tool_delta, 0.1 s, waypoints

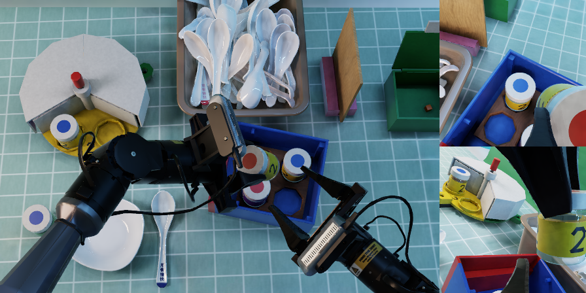R 107 843 224, -69 14 71, 60 -44 67, 70. L 45 822 266, 76 61 20, 30 -6 -95, 46. Camera 1034, 0 94 33, 100 0 0

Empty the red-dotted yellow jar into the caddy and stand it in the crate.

R500501512499501500501 L501501499499500501455
